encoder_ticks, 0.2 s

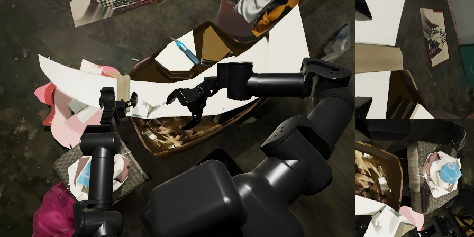R joints -9 -66 36 -123 -26 25 38, 332 -132 141, 13 70 -70, 99 -17 1, 82. L joints -39 12 -52 -67 35 32 -1, 588 -53 64, 59 -51 -63, -63 -78 4, 82. Camera 151 -6 1142, 16 -14 -98, -65 -76 0
1948,1296,2454,652,1755,2333,2486,82,1604,2184,1461,1284,2452,2414,2040,82

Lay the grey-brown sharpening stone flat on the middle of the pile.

1948,1296,2454,652,1755,2333,2486,82,1603,2177,1458,1305,2445,2397,2034,82
